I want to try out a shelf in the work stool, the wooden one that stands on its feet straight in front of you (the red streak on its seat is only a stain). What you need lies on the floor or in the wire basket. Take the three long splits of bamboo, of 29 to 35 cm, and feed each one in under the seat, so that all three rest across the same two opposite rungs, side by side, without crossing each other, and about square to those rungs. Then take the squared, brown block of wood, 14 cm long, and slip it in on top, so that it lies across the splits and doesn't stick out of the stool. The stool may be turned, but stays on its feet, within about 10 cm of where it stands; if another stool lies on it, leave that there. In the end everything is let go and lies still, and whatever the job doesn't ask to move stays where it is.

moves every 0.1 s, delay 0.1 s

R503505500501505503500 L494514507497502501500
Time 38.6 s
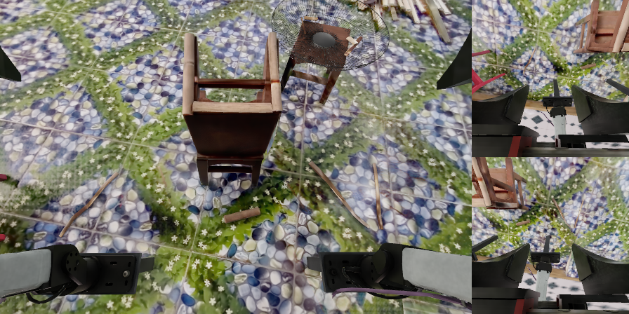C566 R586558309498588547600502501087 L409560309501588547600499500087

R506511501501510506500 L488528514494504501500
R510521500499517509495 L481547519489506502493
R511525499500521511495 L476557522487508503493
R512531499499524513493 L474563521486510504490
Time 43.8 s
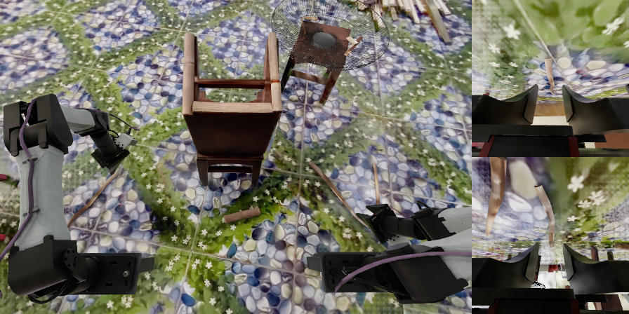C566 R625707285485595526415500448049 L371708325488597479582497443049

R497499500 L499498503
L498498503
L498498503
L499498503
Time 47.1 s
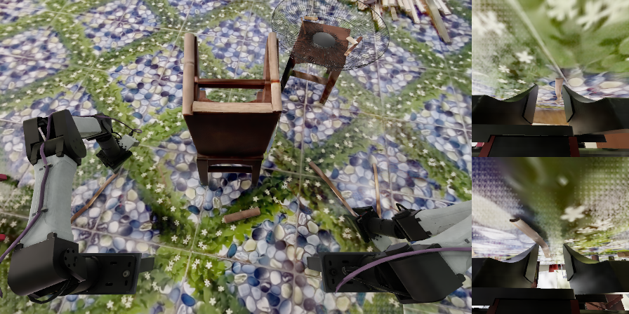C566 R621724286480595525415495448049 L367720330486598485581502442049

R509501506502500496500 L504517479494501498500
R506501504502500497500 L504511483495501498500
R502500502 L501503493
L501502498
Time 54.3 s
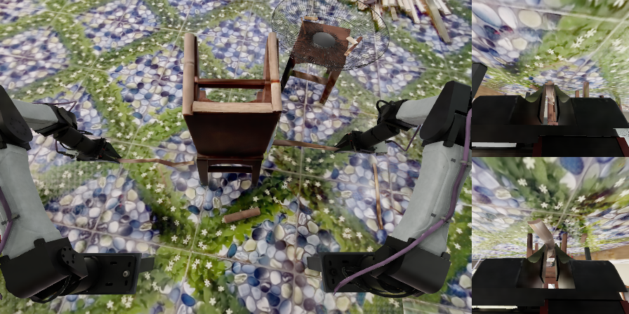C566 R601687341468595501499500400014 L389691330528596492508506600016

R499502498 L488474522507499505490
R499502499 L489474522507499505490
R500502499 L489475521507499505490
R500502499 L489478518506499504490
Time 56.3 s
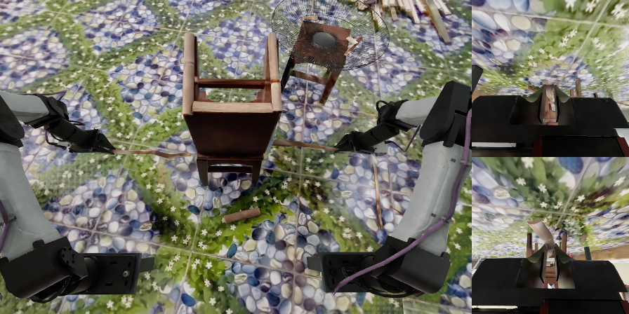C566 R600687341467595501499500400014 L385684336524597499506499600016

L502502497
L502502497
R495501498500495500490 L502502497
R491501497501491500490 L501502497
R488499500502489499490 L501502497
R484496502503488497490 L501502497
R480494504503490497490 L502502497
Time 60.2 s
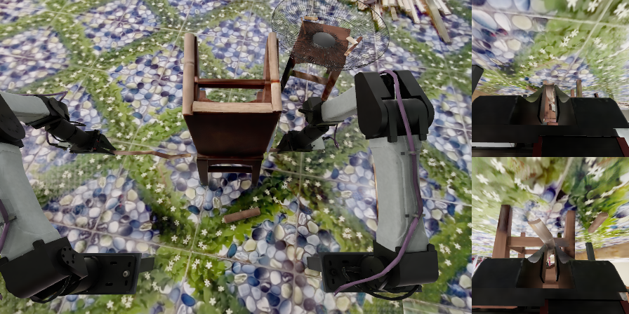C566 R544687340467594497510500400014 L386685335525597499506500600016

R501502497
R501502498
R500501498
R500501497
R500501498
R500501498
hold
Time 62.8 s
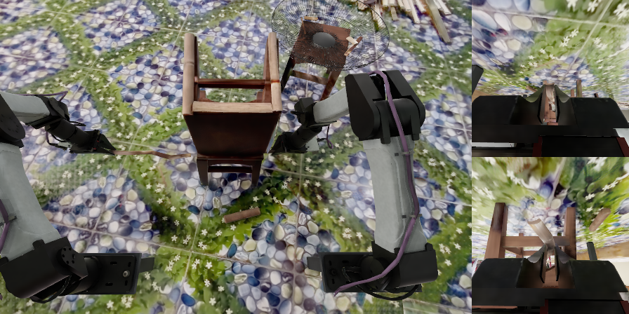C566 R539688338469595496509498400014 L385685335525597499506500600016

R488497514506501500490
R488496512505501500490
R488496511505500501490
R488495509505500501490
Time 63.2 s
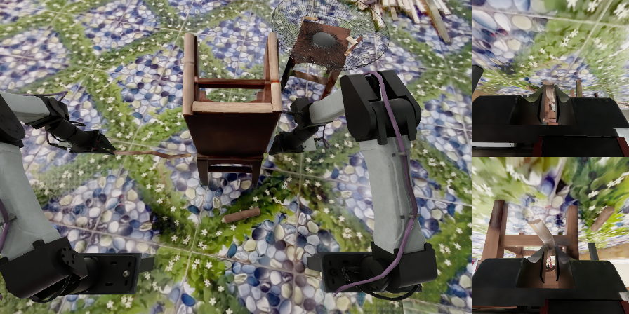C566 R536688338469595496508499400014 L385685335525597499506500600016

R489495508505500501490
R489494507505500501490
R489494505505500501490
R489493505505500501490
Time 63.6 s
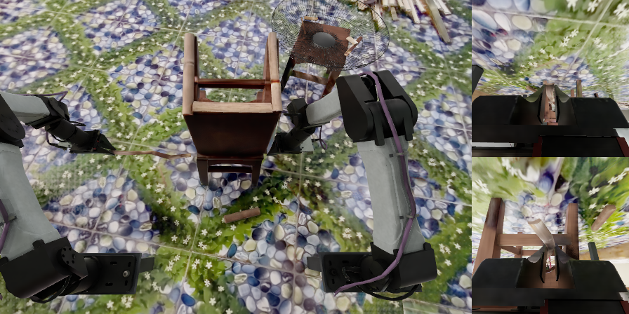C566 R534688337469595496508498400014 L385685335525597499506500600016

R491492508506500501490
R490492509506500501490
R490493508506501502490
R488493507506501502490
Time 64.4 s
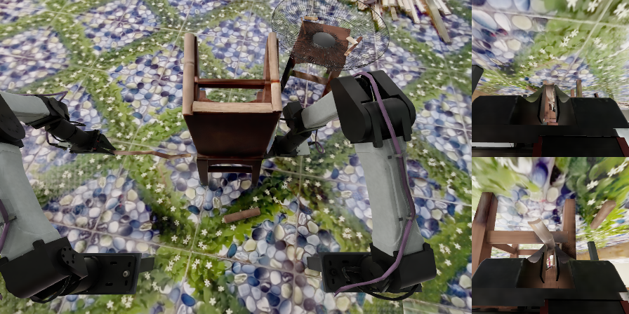C566 R530688334469595496508499400014 L385685335525597499506500600016

R493499505505500502490
R493499506505500502490
R493501504505500502490
R493502503505500502490
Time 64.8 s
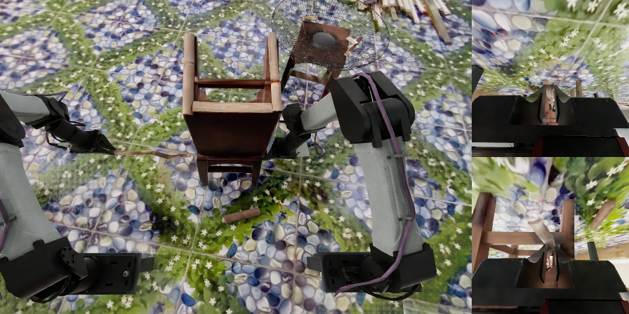C566 R530689333469595497508499400014 L385685335525597499506500600016

R494502503505500502490
R495502503505500501490
R495503504505500501490
R497503504503499501490
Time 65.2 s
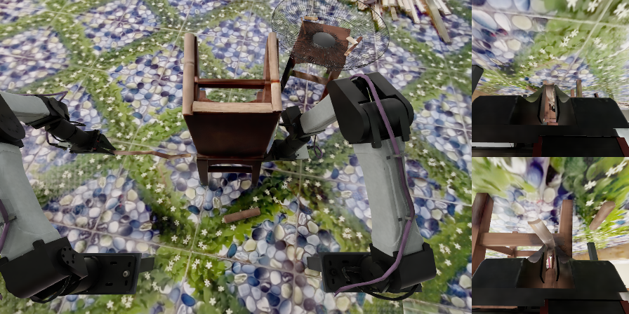C566 R530690331469595497508499400014 L385685335525597499506500600016

R499504504
R501506502501499501490
R503507501500498501490
R502507501
R500507500
R500507500
R500507500
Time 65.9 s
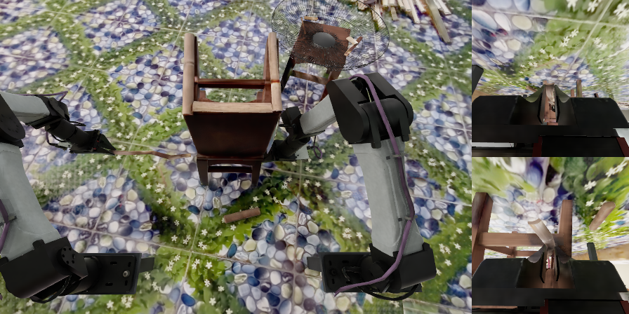C566 R530690331469595497508500400014 L385685335525597499506500600016

R500507500
R500507500
R501508498
R502508495
R501505495
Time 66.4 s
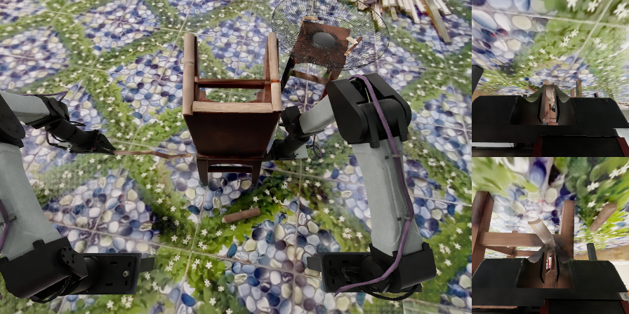C566 R529691332469595498510501400014 L385685335525597499506500600016

R500502498
hold
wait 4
R500500500500500500514 L503500507501499500490
R500500501500500500510 L506501514502497500490
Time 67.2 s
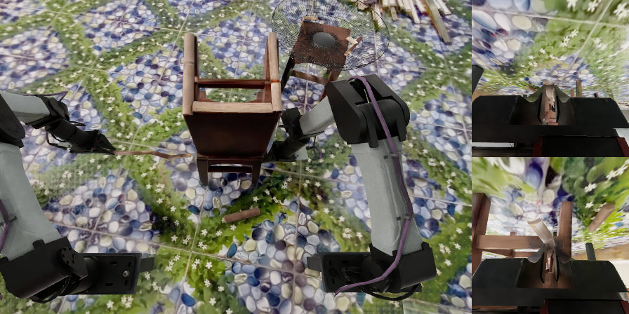C566 R530692331468595496510500400014 L385685335525597499506500600016

R500500501500500500508 L512501518502496500490
L518503519502495499490
R506489502 L525502514501495498490
R511478503501499500500 L527500511500495498490
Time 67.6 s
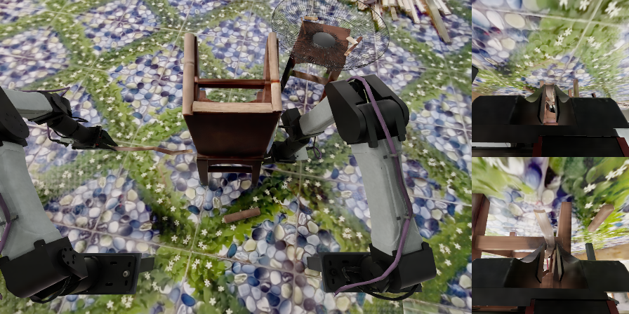C566 R530692331468595496510499401023 L388684339523597500505499600016

R516470501 L528495512502495498490
R519462501 L529490514504495499490
R523455501501500502500 L532488517505496499490
R526453501501501502500 L533483524507496500490
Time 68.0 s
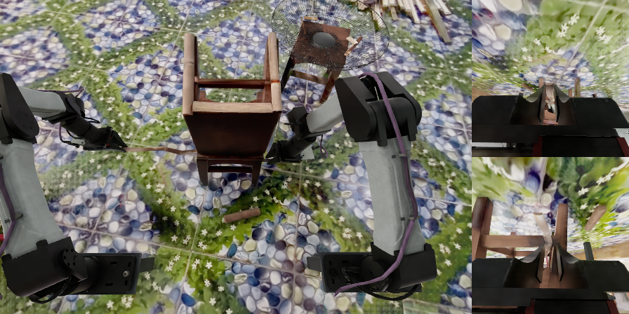C566 R535688330468595495510499401023 L397686338525597496503504600016

R537461497501505503500 L534480528509497501490
R544468493501509503500 L537480527509496500490
R554481487499518503505 L538482523508496500490
R559490485499525503505 L539484521508496500490
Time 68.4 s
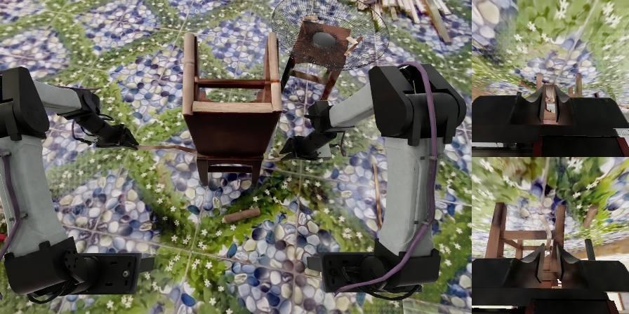C566 R548680329467594497502498400024 L408684341524597496504503600016

R562496483500528503508 L539485518507496500490
R563498484502530502505 L539485518508496500490
R563502483502530501506 L539485519508496499490
R562506480502530500500 L540485518508496499490
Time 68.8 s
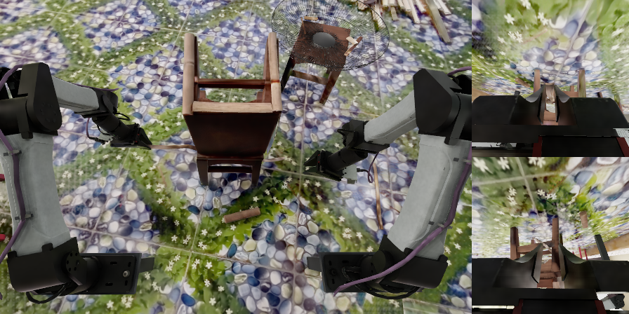C566 R569683317466594499473489404032 L421684341523597496504504600016

R562509477501530498506 L539486519508496498490
R561513470499530497505 L539486518508496498490
R559515465498530496507 L537486518507496498490
R558516462497529495500 L535485517507496497490
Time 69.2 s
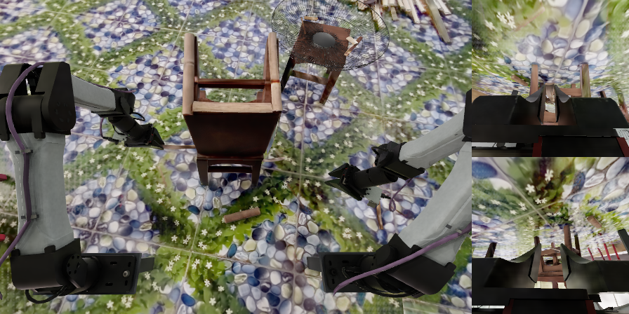C566 R590686309467594509443488419039 L432684341522597496504503600016

R557514462497529494505 L532485517507496497490
R557513464498529494500 L530485516507496497490
R557512464498529494500 L529485515507496497490
R556511463498529494500 L529486515507496497490
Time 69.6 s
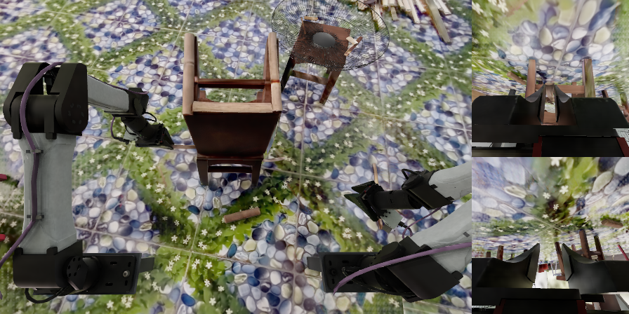C566 R609690297473595517420488441045 L441684342522598496504503600016

R560510464499529493500 L530486514507497497490
R565510466500529491500 L530486514507497496490
R566510466501529491500 L530486512507497496490
R564509465500529491500 L530486511506497496490
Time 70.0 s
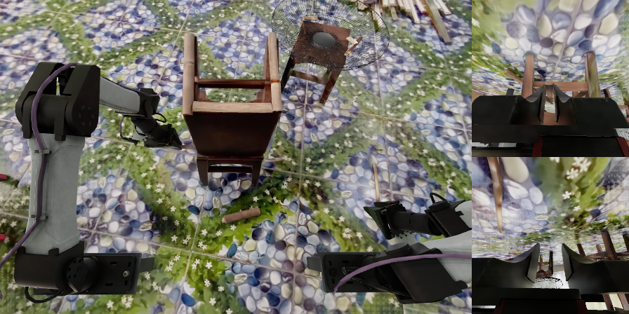C566 R627693285484596524405492470045 L449685342522598496503503600016

R557508466500527492500 L531486510506497496490
R551507467500526493500 L531485510507497495490
R542510473500522494500 L529488508506497495490
R536512478500519495500 L526491506505497495490
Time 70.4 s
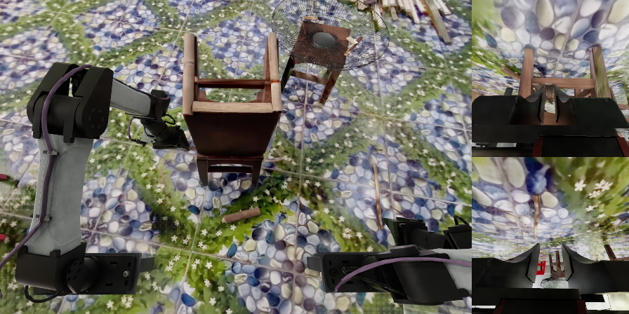C566 R644696274497596529400498497045 L456685340522598496503503600016

R526518487500514496500 L521492507506497496490
R519523493500510496500 L517495506506497496490
R506521503501505498500 L513497504505497496490
R497516510502501500500 L510497506506498496490
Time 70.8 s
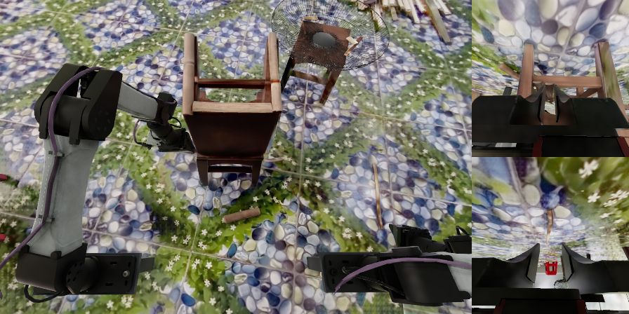C566 R650703270502596529400499509045 L460686338522597496503503600016

R498507510 L509497507506498496490
R504501508502501498500 L508498505505498496490
R507497507502501497500 L504503503504499498490
R507497506502502497500 L500508500502499500490
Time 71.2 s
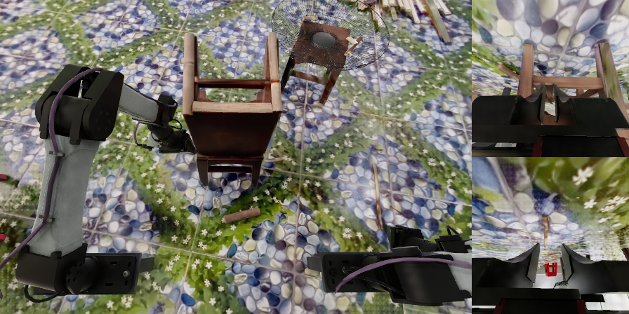C566 R647707271500596529400497509045 L461687338522597498502502600016

R506497506502502497500 L500507500
R506497506502502498500 L500507500
R504497505 L501507500
R502497503 L501507499
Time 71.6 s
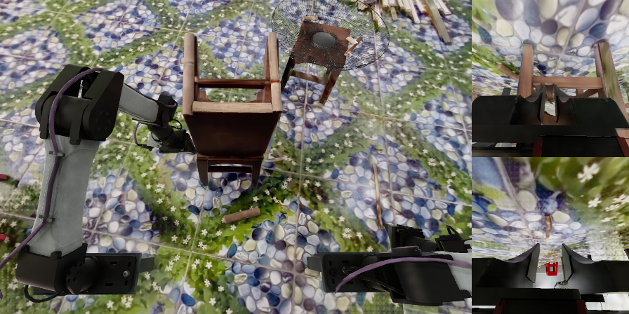C566 R649707271502596530400499510045 L461687338523597498502501600016

R501498502 L501506500
L501507499
L501506499
L500506497
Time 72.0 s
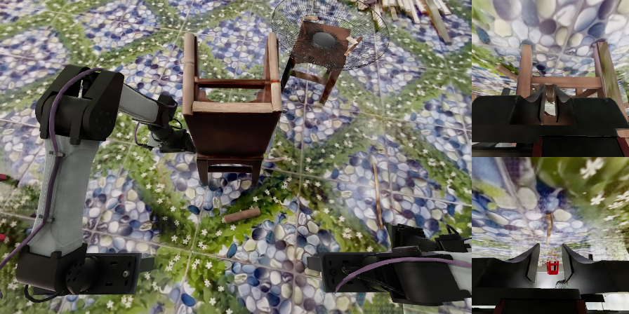C566 R649706272503595531401499511045 L461688339523597499502500600016

L500504498
hold
hold
hold
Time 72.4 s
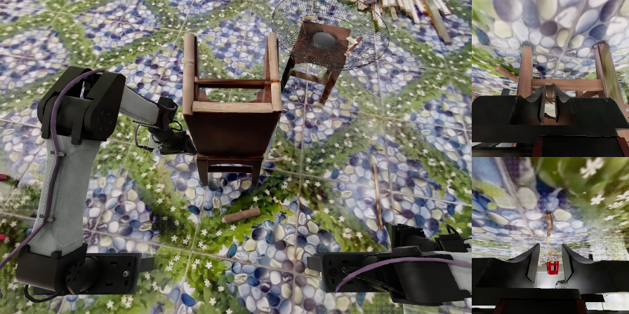C566 R649706272503595531401499511045 L461689338523597500501500600016

hold
hold
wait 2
R502504501 L500500499500500500514
R503510502 L500500499500500500510
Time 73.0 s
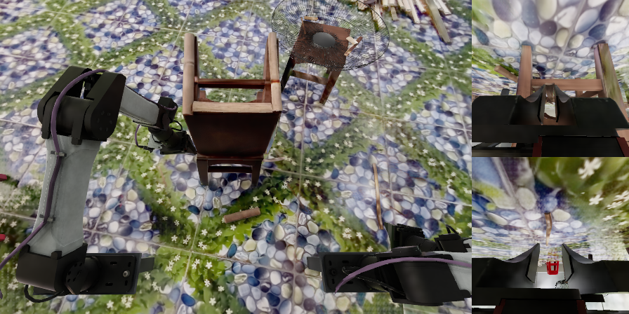C566 R649706272502595531401499511045 L461689338523597500501500600017

R504520503 L500500499500500500508
R506529504
R503535504 L497490499
R501535504500500501500 L493481499500501499500
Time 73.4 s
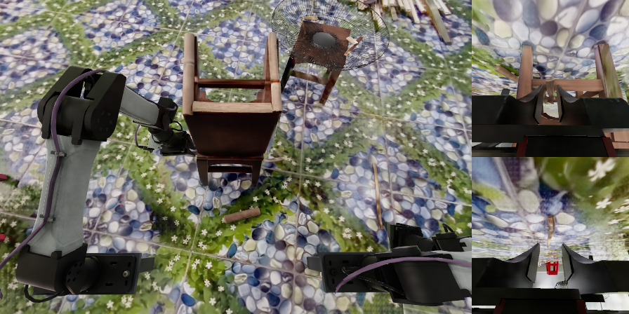C566 R650711273503595531400500510045 L461689338523597499501500600026

R502531504 L489472500
R503527503 L486462507
R502522502 L479451510503501498500
R500519501 L473446509503501498500
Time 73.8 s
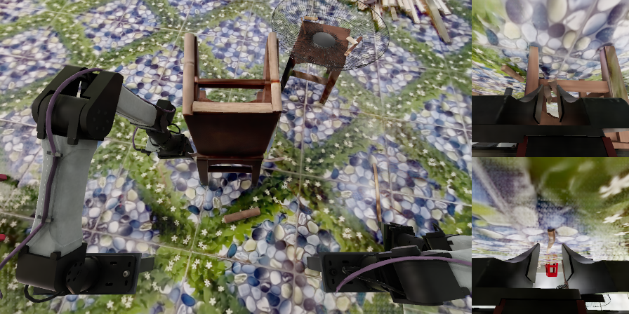C566 R651719275502595531400499509045 L459687335522597497501503600026

R499515501 L470446500502503497509
R499514501 L470449490501505496508
R499511501 L479459488500505496506
R500510500 L481462483500506496516
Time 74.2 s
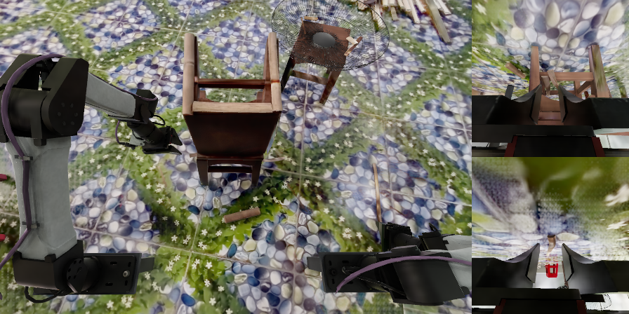C566 R651722275502595531400499509045 L449676335523597500500500600033

R499508499 L481462479501507496515
R499508499 L482463479500507496509
R499508499 L479461480501507496517
R499508499 L479461480502508496516
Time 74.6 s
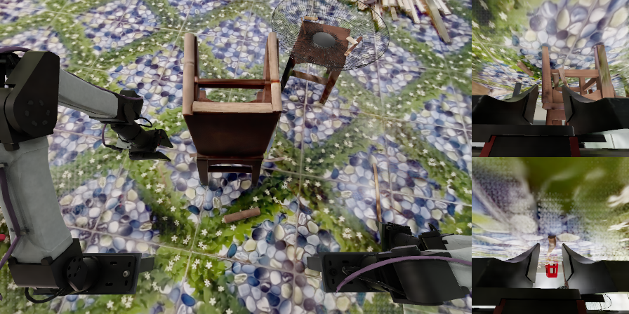C566 R651722275502595531400499509045 L443670328524597497504502600052

R498506499 L481463476501507496510
R499503499 L482466478501507496515
L485469482502507496515
L488472484502506497510
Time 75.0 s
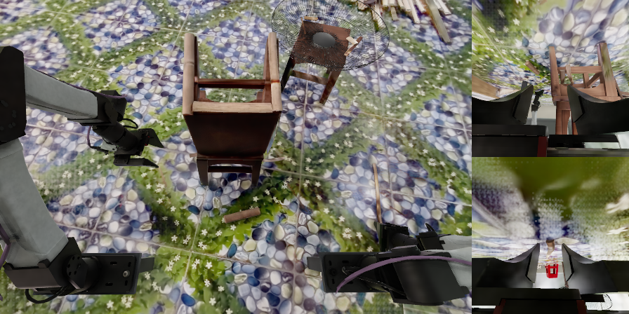C566 R650724275502595531400499509045 L437663321525597497508501600074

L490473486501506497500
L492475489501505497500
L495478492501504497500
L494481492501503497508
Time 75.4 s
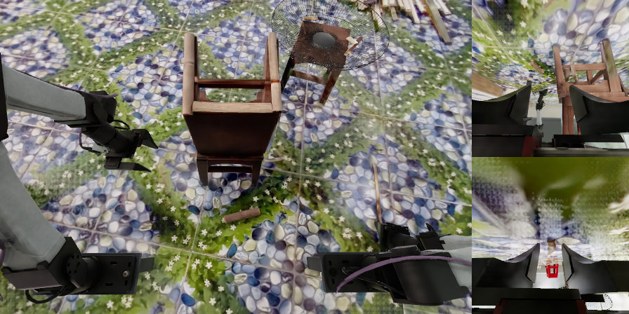C566 R651724275502595531400499510045 L434660318526597496512501599079

L494483493500503498508
L492483494501503499505
L491483494
L490483494
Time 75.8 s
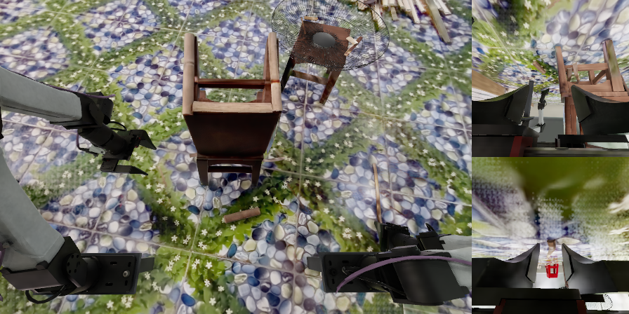C566 R651724275502595531400499510045 L432660316526596495514501599086

L492484496
L494484497
L496484498
L497484498
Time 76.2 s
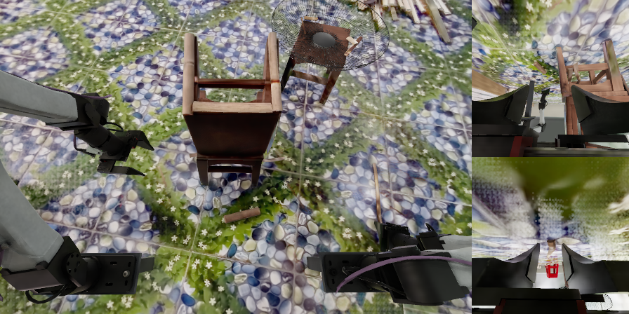C566 R651724275502595531400499510045 L431659315526596496514501599086

L497484498
L497485498
L497487499
L498493498
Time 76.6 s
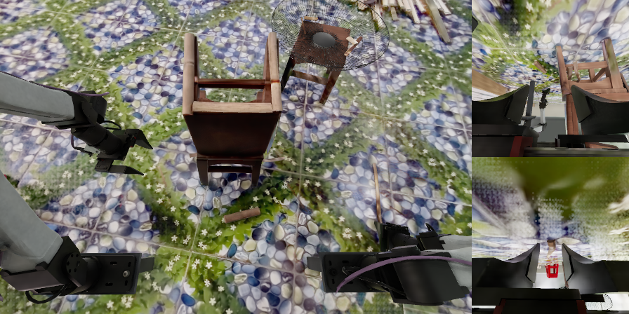C566 R651724275502595531400499510045 L430657315526596497515499599086

L500498497
L501500498
hold
hold
